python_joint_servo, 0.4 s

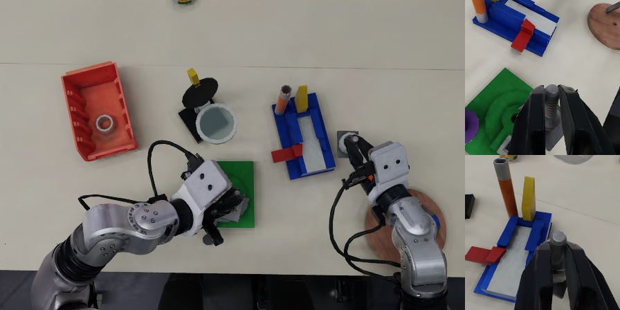R joints -9 -31 -10 -30 29 52 17, 333 -165 113, 84 39 -37, 42 -91 -1, 11. L joints -34 48 -9 -35 -99 74 20, 238 29 132, 34 -73 -60, -78 -57 24, 11. Camera 146 33 851, 21 0 -98, 2 -100 0
right.servo_j([-0.163, -0.549, -0.177, -0.532, 0.510, 0.900, 0.305])
right.gripper.move(0.011)
left.servo_j([-0.598, 0.838, -0.154, -0.612, -1.735, 1.290, 0.346])
left.gripper.move(0.011)

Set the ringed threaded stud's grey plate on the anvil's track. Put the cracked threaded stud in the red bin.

right.servo_j([-0.122, -0.592, -0.035, -0.576, 0.492, 0.848, 0.402])
right.gripper.move(0.000)
left.servo_j([-0.376, 1.045, 0.238, -0.458, -1.745, 1.212, 0.218])
left.gripper.move(0.000)
